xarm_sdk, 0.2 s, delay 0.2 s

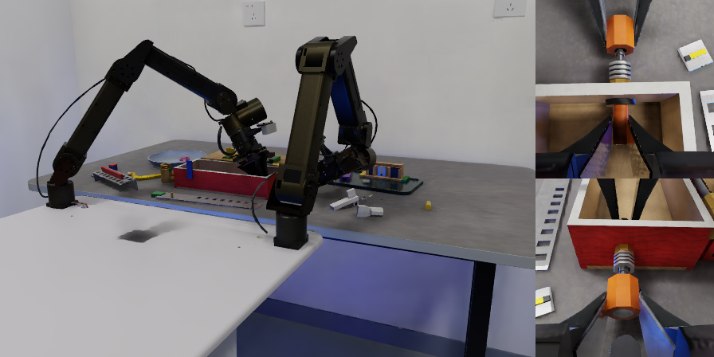R 297 -197 28, 1 86 -52, 100 -1 1, 24. L 298 -107 37, -2 -51 -86, -100 2 1, 12. Camera -817 -631 371, 88 40 -26, 41 -91 -1
right.set_servo_cartesian([296.5, -197.0, 28.3, 179.1, -58.9, 90.5])
right.set_gripper_position(238)
left.set_servo_cartesian([298.4, -107.0, 37.4, 179.4, -30.8, -90.6])
left.set_gripper_position(117)

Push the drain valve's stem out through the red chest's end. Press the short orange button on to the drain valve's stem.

right.set_servo_cartesian([297.3, -187.1, 28.1, 179.5, -59.4, 89.6])
right.set_gripper_position(0)
left.set_servo_cartesian([298.4, -107.0, 37.5, 179.4, -30.8, -90.6])
left.set_gripper_position(0)
